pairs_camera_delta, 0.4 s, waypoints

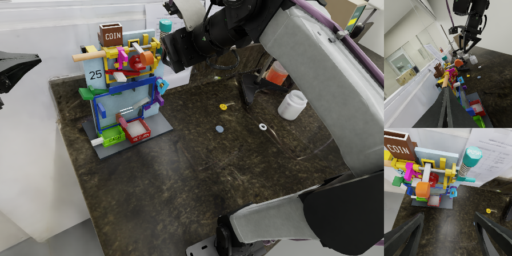R -26 -163 475, -53 -3 85, 76 -47 45, 73. L -275 -116 372, 79 -45 42, 48 87 2, 0. Camera 597, 20 -64 -74

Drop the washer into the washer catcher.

R: position x=+41 y=+20 z=+10 rotation rx=-2.5 ry=-4.1 rz=-10.9 grip=+1 | L: position x=+0 y=+0 z=+0 rotation rx=+0.1 ry=+0.0 rz=+0.0
